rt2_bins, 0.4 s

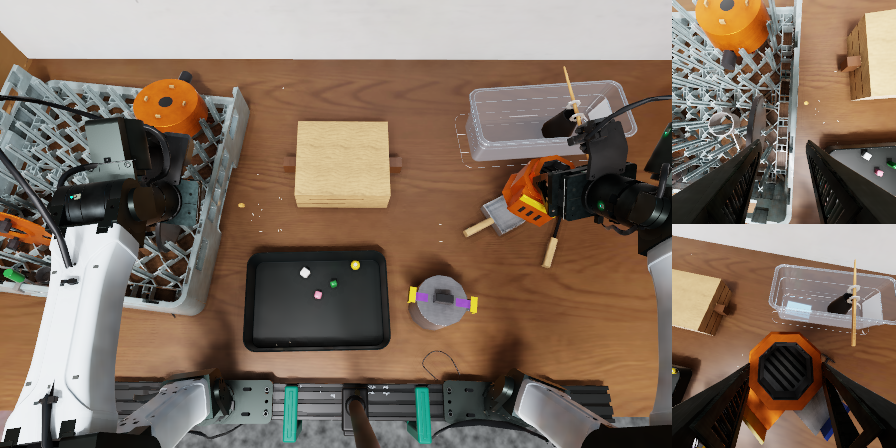R 344 -315 214, 62 15 -77, 23 -97 0, 68. L 321 292 187, 44 4 -90, -8 -99 -9, 44. Camera 64 35 789, 33 1 -94, 1 -100 0

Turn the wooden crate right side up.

0 128 128 128 128 128 128 178 155 105 119 124 132 132 127
